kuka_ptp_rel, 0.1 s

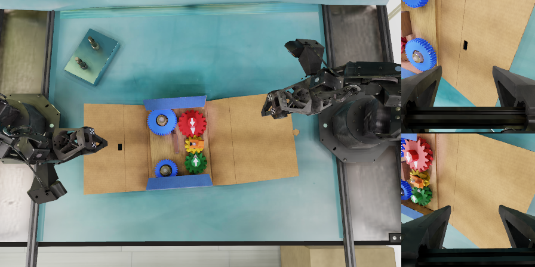R joints -11 -34 54 12 46 61, 15 -218 149, -6 43 -90, 18 -88 -44, 61. L joints -30 -32 57 22 47 36, -67 238 120, 7 -41 -91, -18 89 -42, 64. Camera -160 -29 823, 18 0 -98, 0 -100 0

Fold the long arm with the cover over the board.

R: PTP_REL {A1 -0.06, A2 -0.58, A3 0.47, A4 0.04, A5 0.18, A6 0.38}
R: GRIP(60.6)
L: PTP_REL {A1 0.27, A2 -0.51, A3 0.35, A4 -0.50, A5 0.07, A6 0.96}
